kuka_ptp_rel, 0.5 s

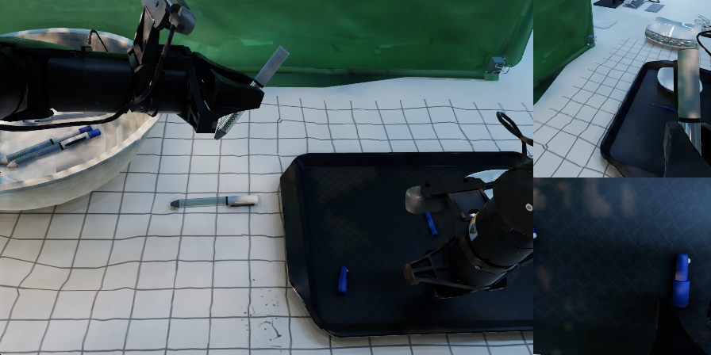R joints 24 94 -48 -3 39 16, 277 -188 33, 14 1 -99, 18 -98 1, 29. L joints -8 103 -70 -87 58 109, 412 57 220, 34 -89 -30, -92 -38 8, 13. Camera 9 48 518, 67 -3 -74, -1 -100 3

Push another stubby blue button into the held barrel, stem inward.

R: PTP_REL {A1 0.12, A2 2.63, A3 1.88, A4 -0.39, A5 -4.52, A6 0.60}
R: GRIP(28.2)
L: GRIP(0.0)
